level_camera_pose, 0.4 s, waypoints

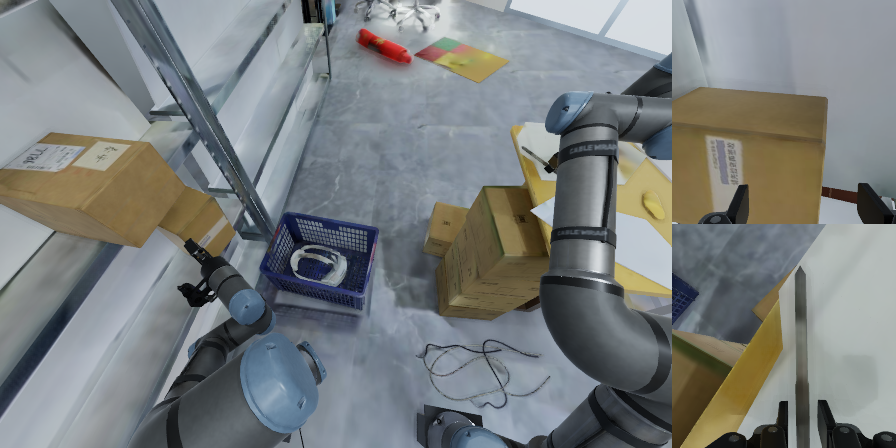R 569 578 535, -8 98 19, 91 -1 42, 24. L -483 667 368, -73 19 66, -17 -98 10, 75. Camera 1328, -7 84 54, 100 8 0
R642644384492598519591499542024 L379667342427519566483402510075

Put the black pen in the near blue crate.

R642644384492598519591499542000 L379667342427518566484402509075
